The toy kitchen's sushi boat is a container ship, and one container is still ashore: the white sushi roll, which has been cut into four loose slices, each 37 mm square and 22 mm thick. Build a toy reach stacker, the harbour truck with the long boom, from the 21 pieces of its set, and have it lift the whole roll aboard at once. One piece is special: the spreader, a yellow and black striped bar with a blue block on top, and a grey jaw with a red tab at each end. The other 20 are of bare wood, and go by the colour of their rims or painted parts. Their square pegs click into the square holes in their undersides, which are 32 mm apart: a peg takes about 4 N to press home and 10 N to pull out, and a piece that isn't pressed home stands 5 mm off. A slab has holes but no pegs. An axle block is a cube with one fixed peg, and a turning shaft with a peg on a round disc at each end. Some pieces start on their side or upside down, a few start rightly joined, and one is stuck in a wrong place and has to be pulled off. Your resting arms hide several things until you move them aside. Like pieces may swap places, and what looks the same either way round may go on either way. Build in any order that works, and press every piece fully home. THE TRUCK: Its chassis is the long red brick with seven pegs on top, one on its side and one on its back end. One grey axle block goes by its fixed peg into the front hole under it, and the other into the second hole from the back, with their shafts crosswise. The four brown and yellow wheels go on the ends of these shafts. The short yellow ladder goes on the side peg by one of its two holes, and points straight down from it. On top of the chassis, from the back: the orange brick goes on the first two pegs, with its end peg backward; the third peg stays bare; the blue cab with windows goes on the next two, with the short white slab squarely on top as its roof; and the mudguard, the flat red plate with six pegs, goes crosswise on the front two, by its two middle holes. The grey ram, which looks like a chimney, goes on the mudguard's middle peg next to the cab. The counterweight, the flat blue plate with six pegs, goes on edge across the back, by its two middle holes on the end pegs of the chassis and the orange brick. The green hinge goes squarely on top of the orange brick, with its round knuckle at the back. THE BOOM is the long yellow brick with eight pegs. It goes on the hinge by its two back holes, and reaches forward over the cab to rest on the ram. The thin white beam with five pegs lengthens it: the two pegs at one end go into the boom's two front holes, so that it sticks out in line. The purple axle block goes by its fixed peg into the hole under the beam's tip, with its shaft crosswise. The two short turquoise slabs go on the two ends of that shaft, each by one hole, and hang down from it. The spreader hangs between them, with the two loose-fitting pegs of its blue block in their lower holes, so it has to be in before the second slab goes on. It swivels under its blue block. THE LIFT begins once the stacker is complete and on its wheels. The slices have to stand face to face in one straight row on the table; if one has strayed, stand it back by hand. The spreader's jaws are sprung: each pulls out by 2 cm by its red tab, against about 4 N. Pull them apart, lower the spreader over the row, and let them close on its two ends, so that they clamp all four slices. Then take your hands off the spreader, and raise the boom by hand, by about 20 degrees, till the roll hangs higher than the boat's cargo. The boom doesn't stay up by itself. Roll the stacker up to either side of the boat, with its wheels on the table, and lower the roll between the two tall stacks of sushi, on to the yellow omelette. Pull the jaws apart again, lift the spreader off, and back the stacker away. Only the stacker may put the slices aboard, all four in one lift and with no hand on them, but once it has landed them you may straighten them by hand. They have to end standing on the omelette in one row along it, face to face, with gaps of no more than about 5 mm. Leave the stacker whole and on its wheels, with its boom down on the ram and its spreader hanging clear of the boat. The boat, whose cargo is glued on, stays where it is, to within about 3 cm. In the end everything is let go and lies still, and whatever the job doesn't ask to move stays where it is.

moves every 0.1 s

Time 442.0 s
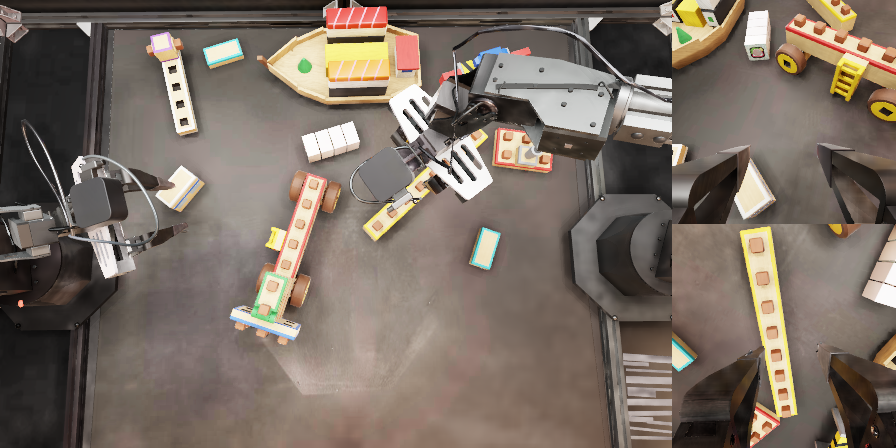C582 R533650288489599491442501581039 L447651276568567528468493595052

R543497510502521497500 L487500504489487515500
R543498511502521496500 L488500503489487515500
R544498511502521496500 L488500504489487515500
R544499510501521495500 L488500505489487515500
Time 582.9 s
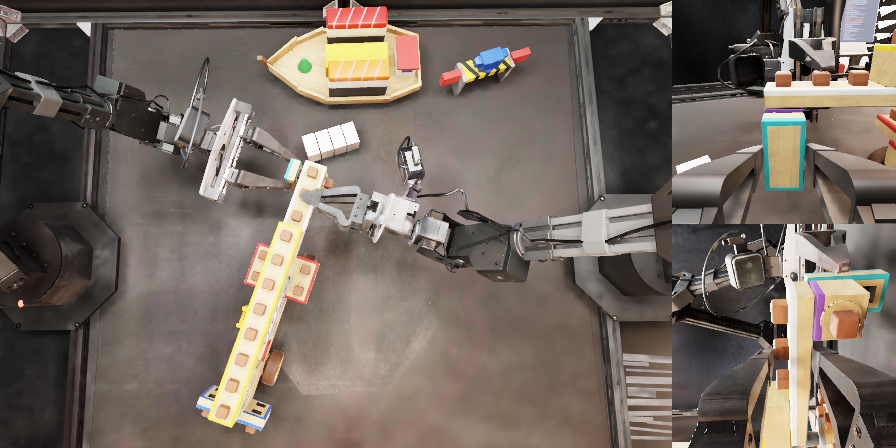C582 R492645278405500532500600500026 L489655288595500468532499595030

L504500498
L505499498
L505499498
L506498497
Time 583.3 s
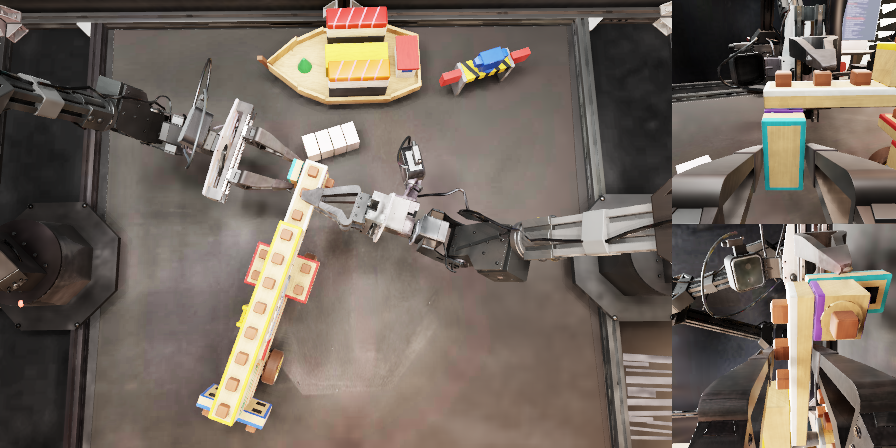C582 R492645278405500532500600500026 L490655288595500468532499595030

L506499497
L505499497
L504499498
L504499498
L504499498
L504498498
L504498498
L504498498
R499500498 L504499498
R499500498 L501499498
R499500498 L499499499
R499500498500499500523
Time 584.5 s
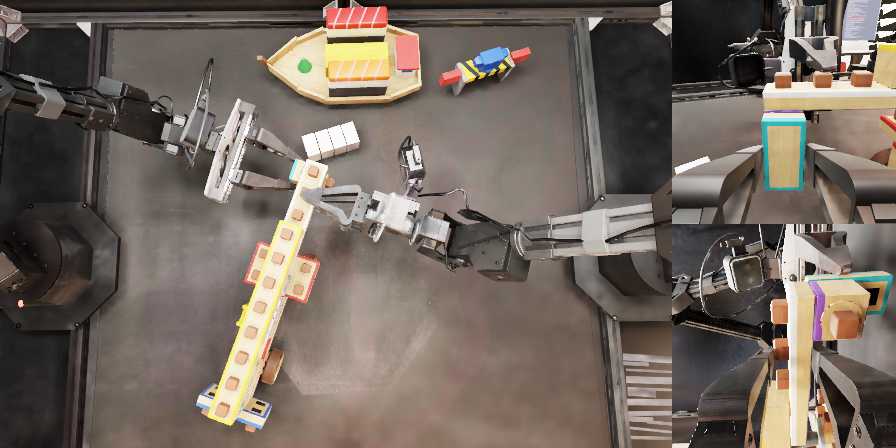C582 R492645278405500532500600500027 L490655288595500468532499595030

R499500498500500500523
R499500499500500500519
hold
hold
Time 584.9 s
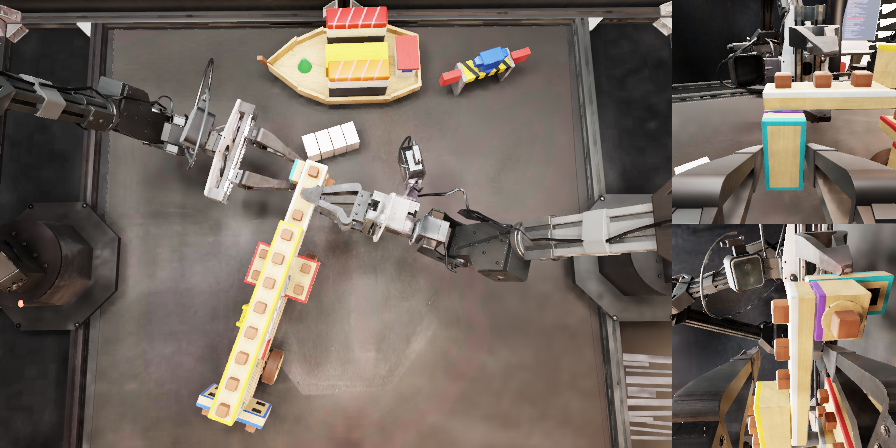C582 R492645278405500532500600500048 L490655288595500468532499595031

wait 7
R507501497
R515500494
R527501492503499496486
R535502491505498492486
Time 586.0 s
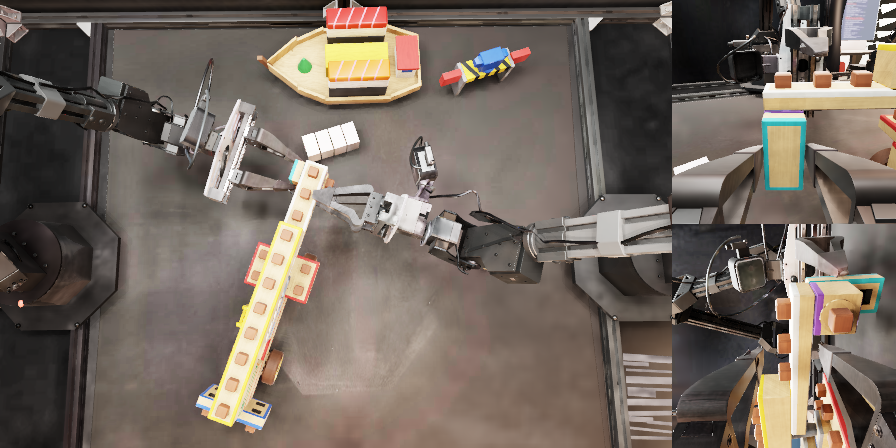C582 R498644278405501533502600502038 L490655288595500468532499595031

R536502499509499487492
R535504507512500484500
R533506514513501483500
R532506519513502482500
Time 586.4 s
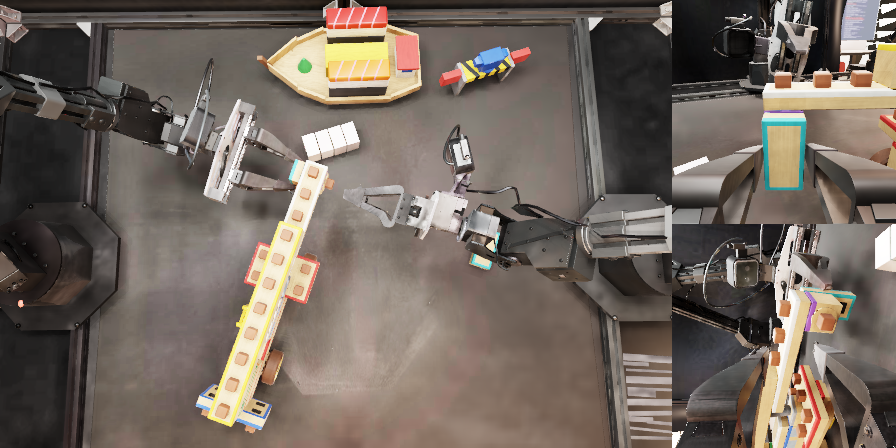C582 R508643280406512533518597518034 L490655288595500468532499595031

R530507521513501482500
R528507520512500482500
R528509520512500481500
R527508520512499481500
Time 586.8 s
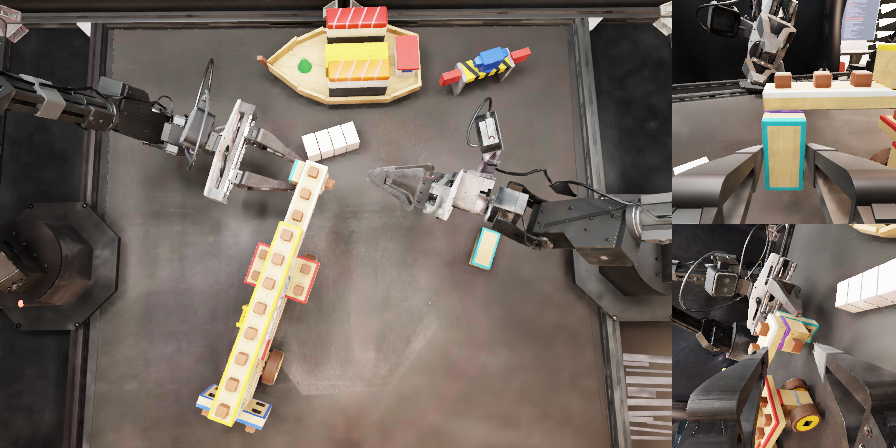C582 R517643287410524537537586534034 L490655288595500468532499595031

R526509519512498481500
R526509519512498482500
R525510518512497482500
R525510518511497481500
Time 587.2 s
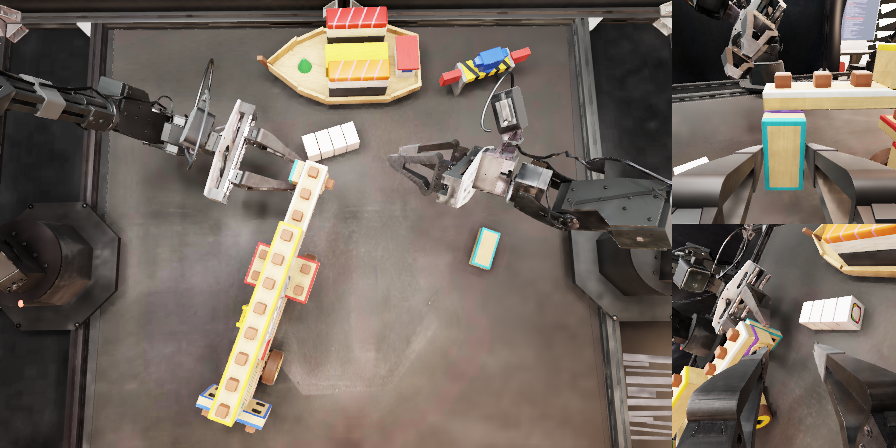C582 R524643294415535539552570550034 L490655288595500468532499595031

R524510518511496481500
R524510517510495481500
R524510517509494482500
R524509517509494482500
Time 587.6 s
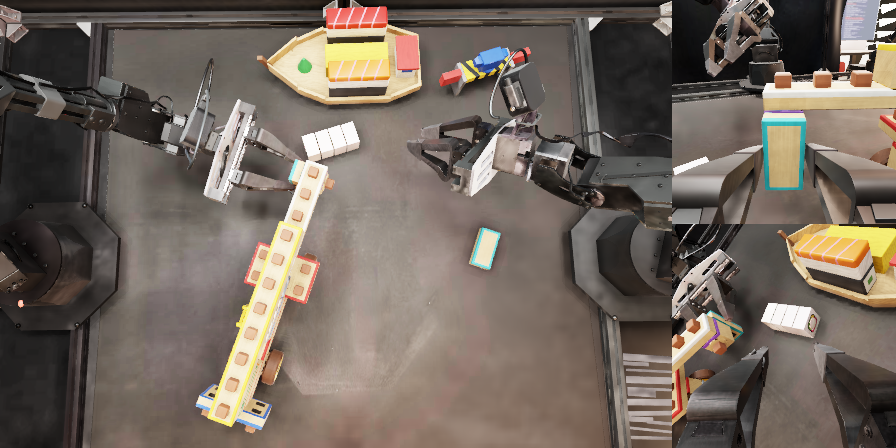C582 R532644300421547539560548564034 L490655288595500468532499595031

R520508515508494484500
R515507512506495486500
R512505512504496488500
R512504511503496490500
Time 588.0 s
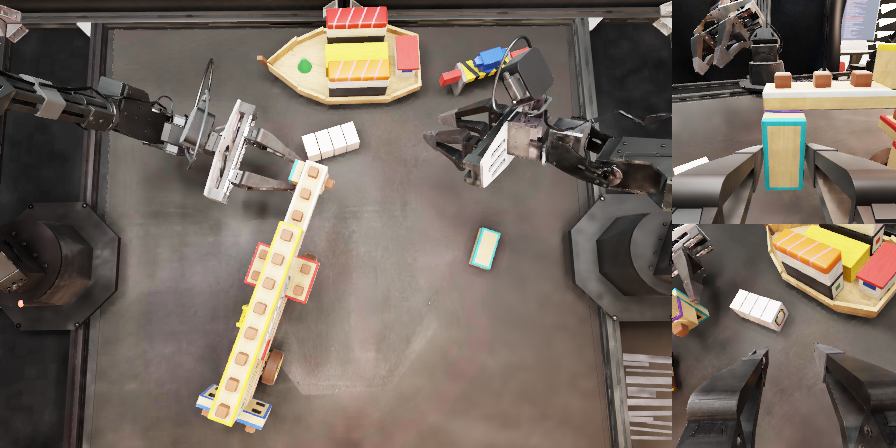C582 R537645304426556538561531573034 L490655288595500468532499595031

R512504512502495490500
R512504512501494488500
R512504513503494489500
R512505512505495491500
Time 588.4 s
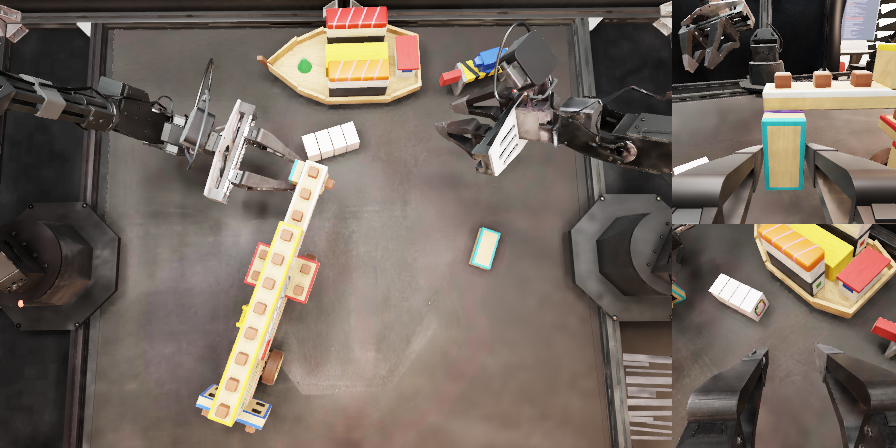C582 R542646308431563536558519579034 L490655288595500468532499595031

R512504512504494491500
R512504512503494491500
R515504515502492489500
R518504516503490487500
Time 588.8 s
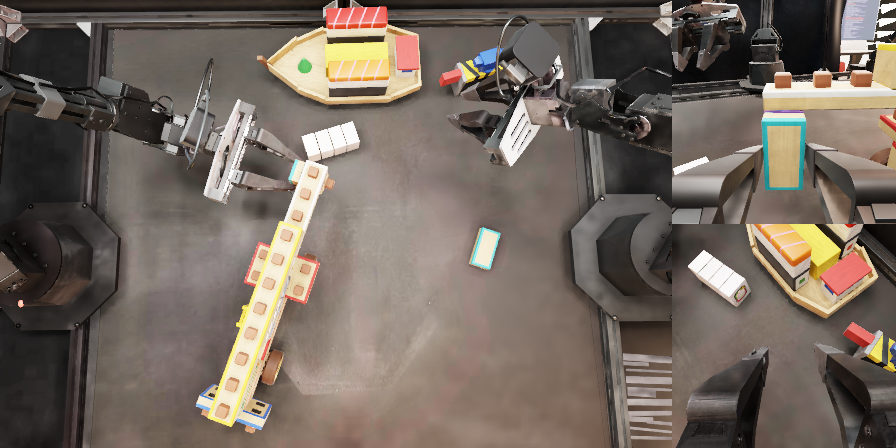C582 R546646312435569534550505586034 L490655288595500468532499595031

R521504519502489485500
R521504519501488486500
R522504520500486486500
R522506519499486486500
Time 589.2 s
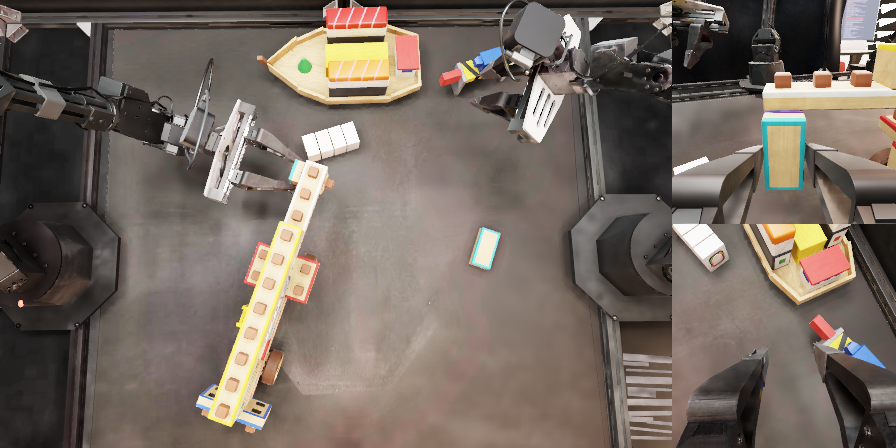C582 R554646318443578527533491594034 L490655288595500468532499595031

R523506519498485488500
R523506520497484489500
R525506521495484491500
R526506522494483492500
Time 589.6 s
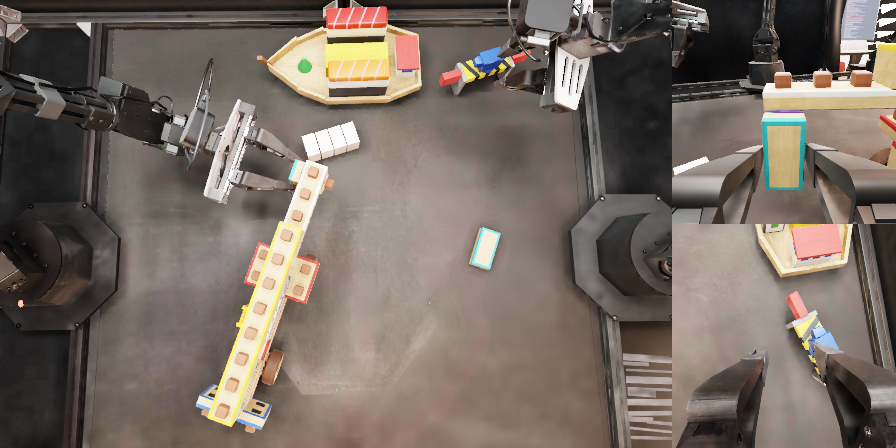C582 R563646326450585515508487599034 L490655288595500468532499595031

R527506523494483494500
R528506523493483496500
R529506524492483498500
R529506524492485500500
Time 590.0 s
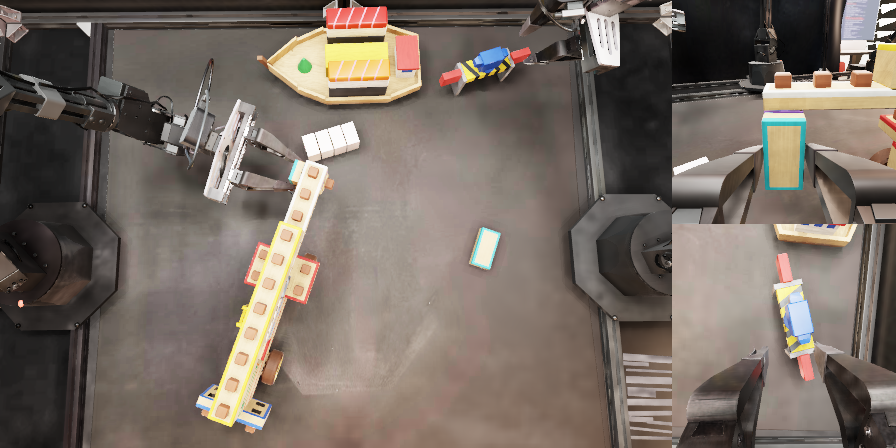C582 R573647334453588500483491598034 L490655288595500468532499595031

R522506519493489501500
R518510515492492502500
R514512512492494502500
R512512510492495502500
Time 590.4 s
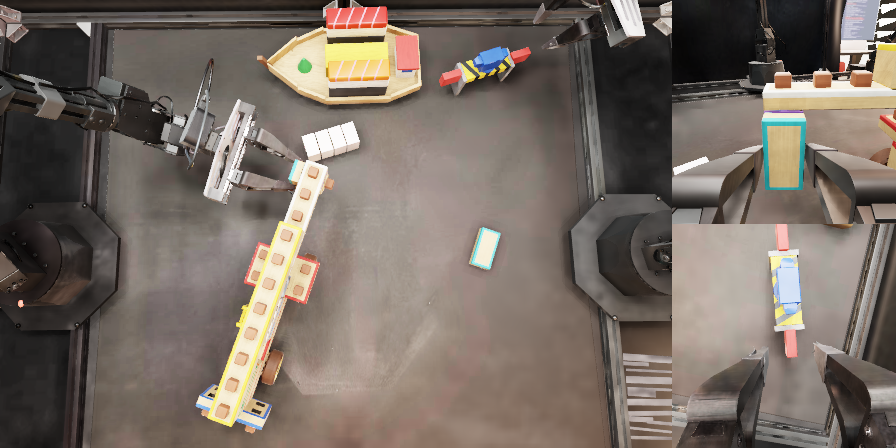C582 R579649340454588490471496596034 L490655288595500468532499595031

R511511509493497502500
R506509505495498502500
R502509502496500501500
R500510500497501501500
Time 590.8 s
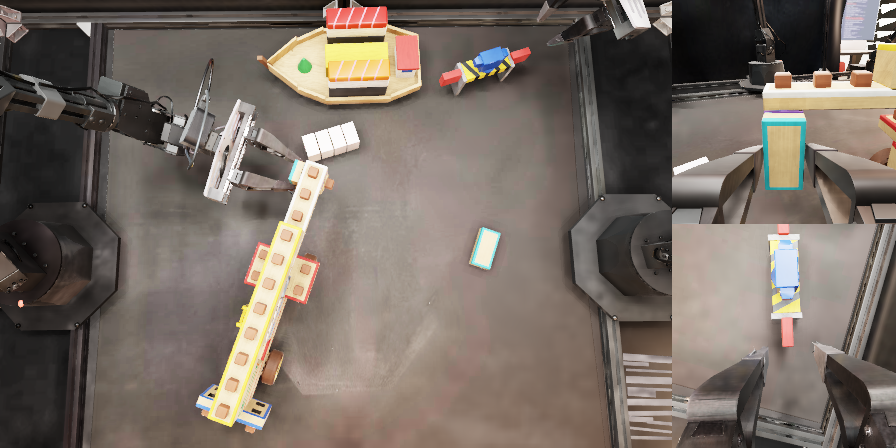C582 R582651342454587486467498594034 L490655288595500468532499595031

R499512499497501501500
R499513499497502501500
R499514497496502501500
R500514496496502501500
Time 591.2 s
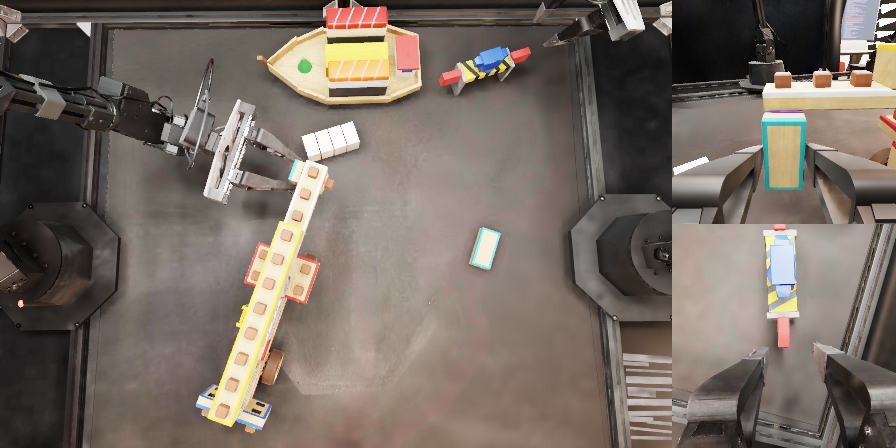C582 R582654343453587486467497594034 L490655288595500468532499595031

R500512496496501501500
R500508496496502501500
R500507495496502501500
R500507495496502501500
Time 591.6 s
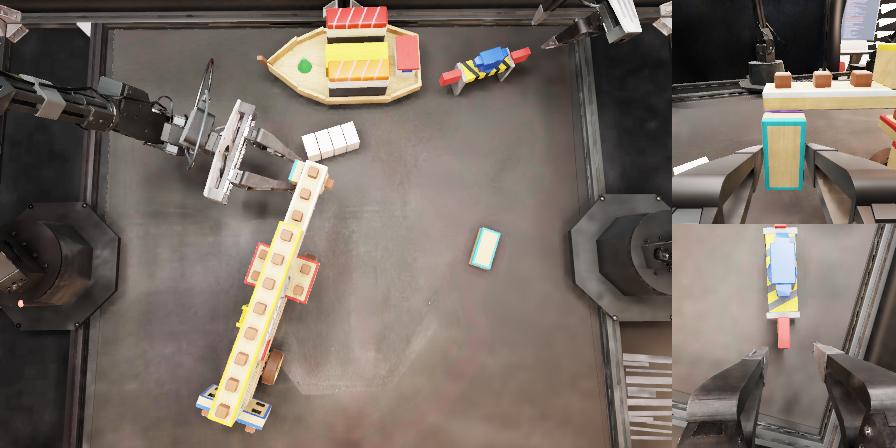C582 R582655343453587486467497594034 L490655288595500468532499595031

R500506495496502500500
R500506496496502500500
R500506496496502501500
R499505496496501501500
R500506496496502501500
R500506496496502501500
R500506496496502501500
R500506496496502500500
R499506496496501500500
R500506496496501500500
R500505495496502501500
R500505496496502501500
R499505496496502501500
R499505496496502501500
R500505496496502501500
R497511495496502501500
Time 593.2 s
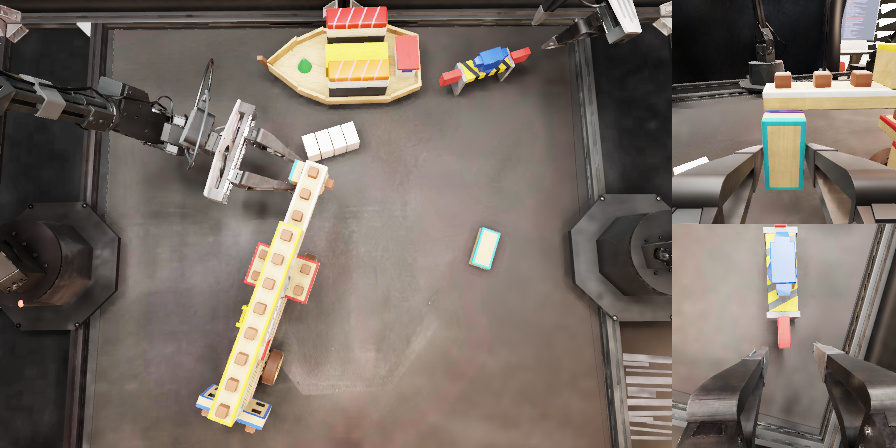C582 R582655343453587486467497594034 L490655288595500468532499595031

R495518495496502500500
R494523494496502500500
R494524493496501501500
R493522492496500501500
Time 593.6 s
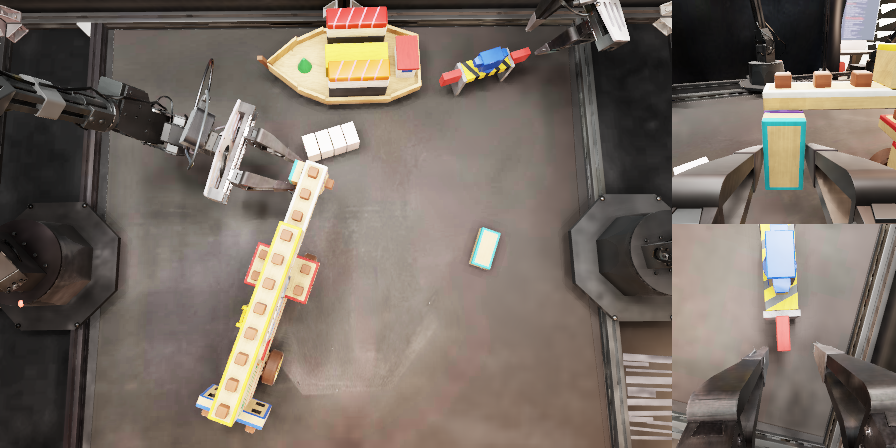C582 R581660344453587487468497595034 L490655288595500468532499595031

R493519492496500501500
R494516493496501501500
R496515493496501500500
R496515492496500500500
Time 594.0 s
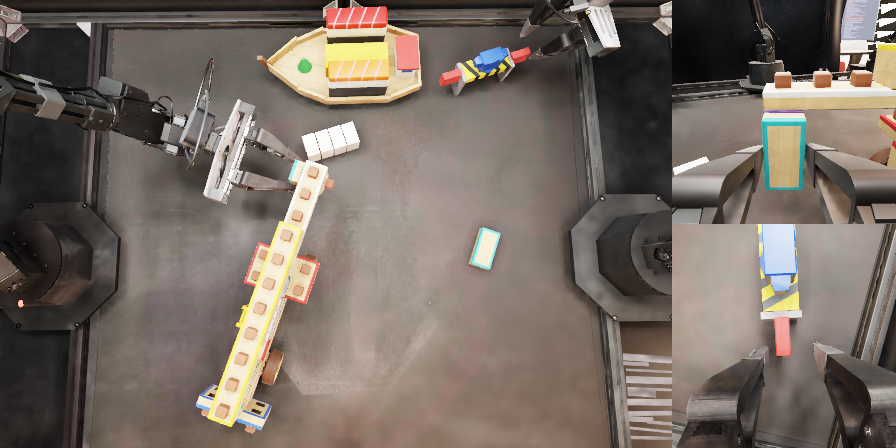C582 R581664344453587487469497595034 L490655288595500468532499595031

R496515492496500501500
R496515492496500501500
R496512492496501501500
R496509492495501500500
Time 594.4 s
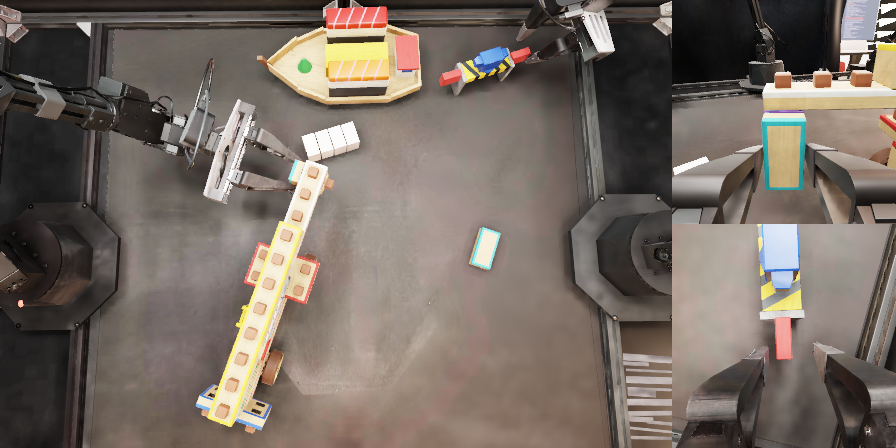C582 R581667344453587487468497595034 L490655288595500468532499595031

R496507493496501500500
R496506492496500500500
R497505493496501501500
R497505493496501501500
R497505493496501500500
R497506493496501500500
R497505493496501500500
R497505492496500500500
R497505493496501501500
R496505493496501501500
R497505493496501501500
R497505493496501500500
R497506493496501500500
R497505493496501500500
R497505493496501500500
R497505493496501501500
R497505493496501501500
R497505493496501501500
R497506493496501500500
R497506493496501500500
R497506493496501500500
R497505492496500500500
R497505492496500500500
R497505493496501500500
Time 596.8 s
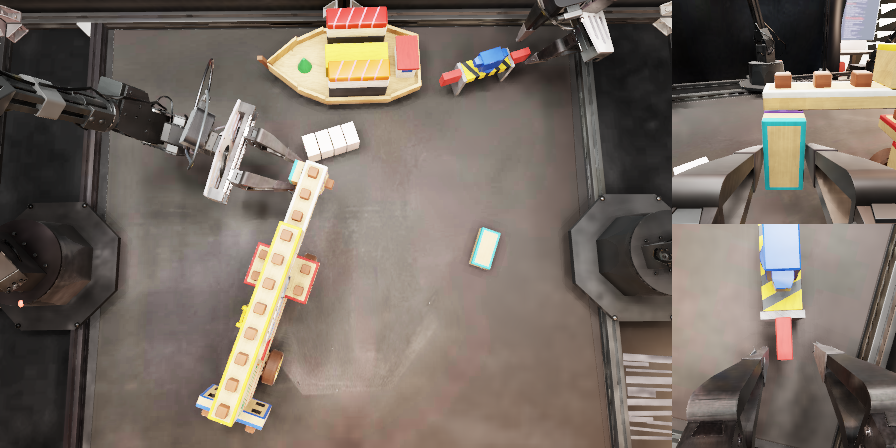C582 R581667343453587487468497595034 L490655288595500468532499595031

R497505493496501500500
R496504493496501500500
R496504494496501500500
R496504494496501501500
R496504494496501501500
R496504494496501501500
R496504494496501500500
R497504494496501500500
R497504494496501500500
R496504494496501501500
R496504494496501501500
R496504494496501501500
R497504494496501500500
R497504494496501500500
R497504495497501501500
R496504495497501501500
R496504494496501501500
R497504494496501500500
R497504495496501500500
R497504495496501500500
R496505494496501501500
R497505495497501501500
R496504495497501501500
R497504495496501500500
R497504494496501500500
R496505494496501501500
R497504495497501501500
R496504495497501501500
R497504495496501500500
R497505494496501500500
R497504495497501500500
R496504495497501501500
R497504495496501501500
R496504494496501501500
R497504495496501500466
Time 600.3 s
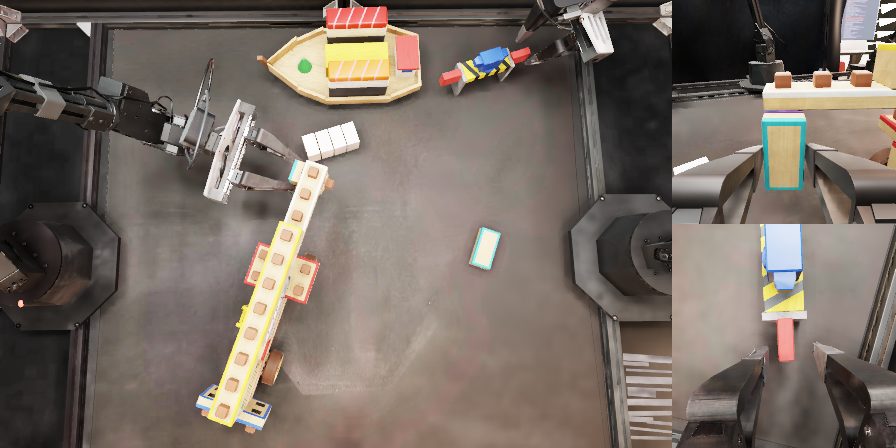C582 R581667343453587486468497595027 L490655288595500468532499595031

R497504495496501500466
R497504495497501501481
R497505495497501501489
R496504495496501501489
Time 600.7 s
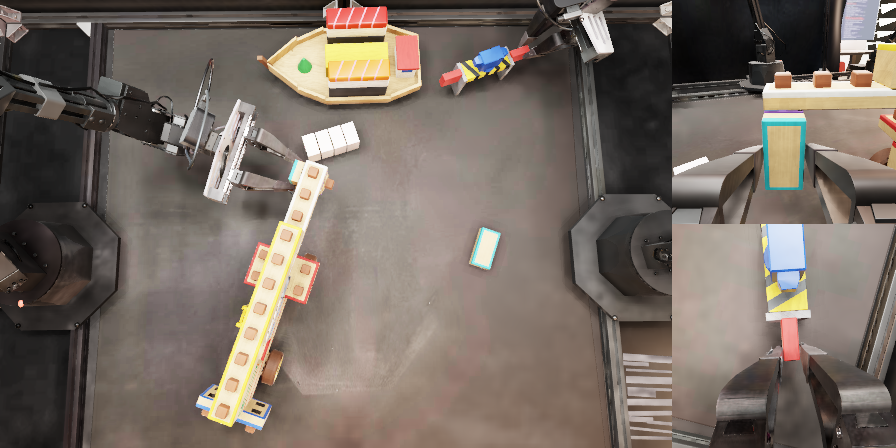C582 R581667343453587486468498595011 L490655288595500468532499595031

R497504494496501500489
R497505494496501500490
R497504495497501501490
R497504495497501501490
R497504495496501500490
R497504494496501500490
R496505494496501501490
R497504495497501501490
R497504495497501500490
R497504495496501500490
R497504495496501501490
R497505495497501501490
R497505495497501500490
R497504495496501500490
R497504495496501501490
R497505495497501501490
R497504495497501500490
R497504495496501500490
R497504495496501501490
R497505494496501501490
R497505495497501500490
R497505495497501500490
R497504495496501501490
R497504495496501501490
R497504495497501500490
R497504495497501500490
R497496495496501501490
R497487495496501501490
R493475489497503501490
R489466484498504501490
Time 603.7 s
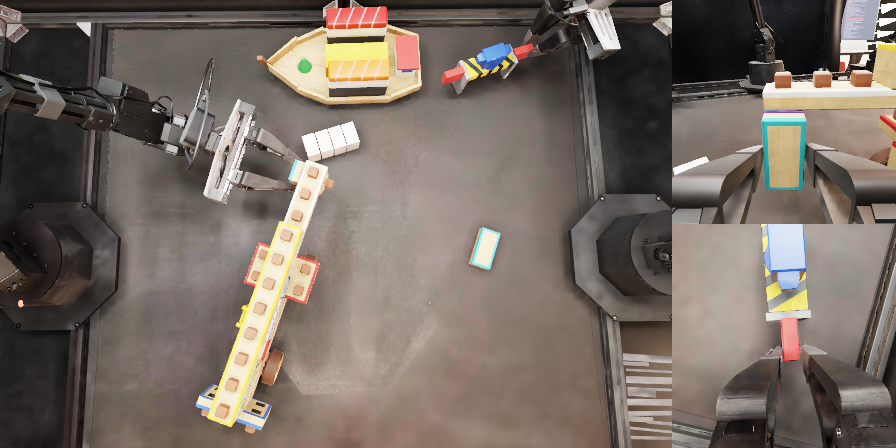C582 R580662342453587486469499595011 L490655288595501468532499595031

R484474471499506501490
R480487461497507500490
R479495458497508500490
R478499457497509501490
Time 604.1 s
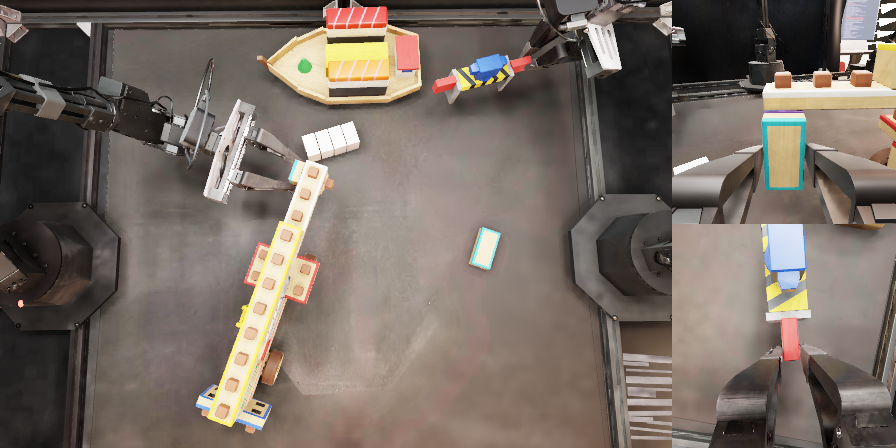C582 R575656331452587490477498597011 L490655288595501468532499595031

R479501457497510501490
R480503458497510501490
R480504458497511501490
R480505457497512501490
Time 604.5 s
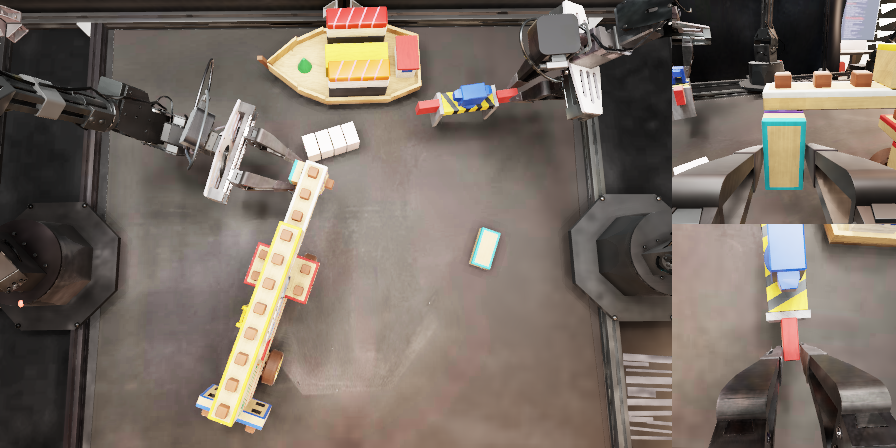C582 R569655318451587497489497599011 L490655288595501468532499595031

R481505457497511500490
R481506458497511500490
R482506458497511500490
R487507466497509500490
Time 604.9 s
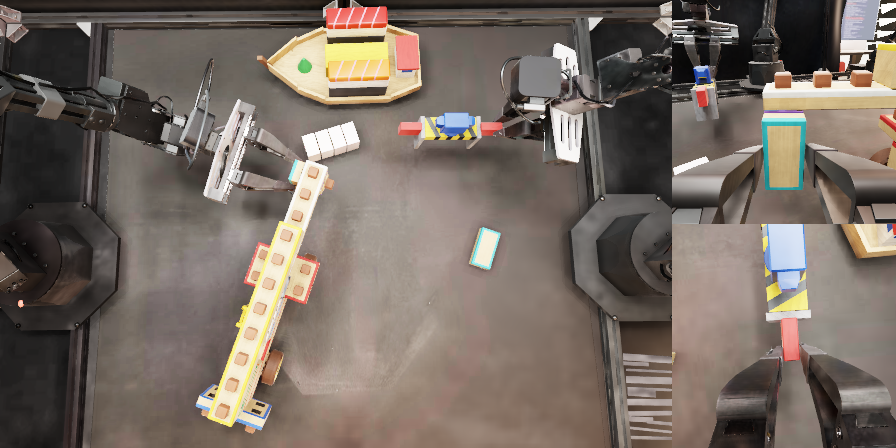C582 R562655304449586503502497600011 L490655288595501468532499595031

R488507468497508499490
R488508468497510499490
R486508466498508499490
R487507467498507499490
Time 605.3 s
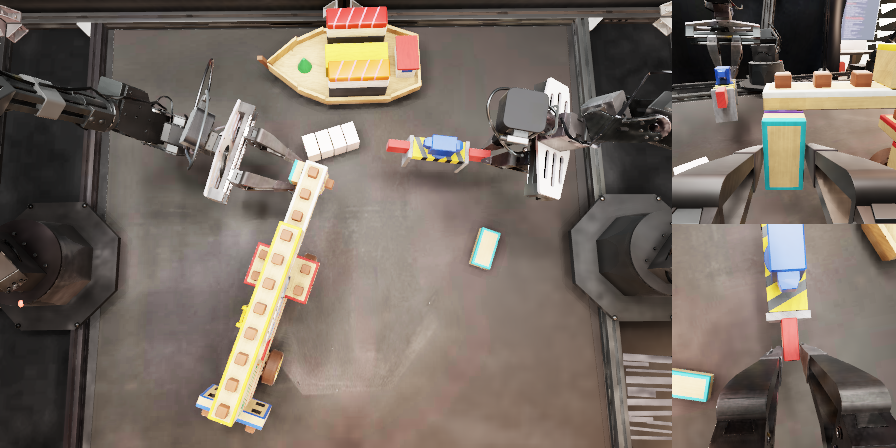C582 R557655294449586508513499599011 L490655288595501468532499595031

R489507471498507499490
R490507473498506498490
R491508474499505498490
R491507475500505498490
